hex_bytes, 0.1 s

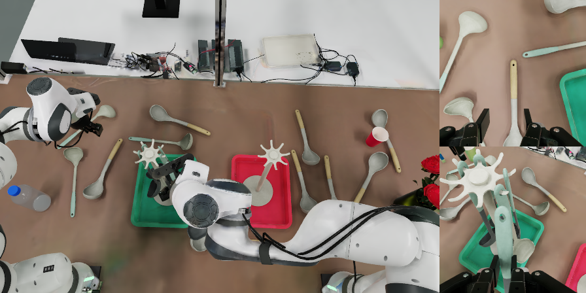R -123 886 280, -27 85 45, 87 1 50, 19. L -488 1025 532, 4 99 11, 96 0 -29, 47. Camera 1267, 1 91 42, 100 -2 0

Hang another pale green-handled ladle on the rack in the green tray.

8147DC81E81580E7DEFFE81778786380B7BF696758
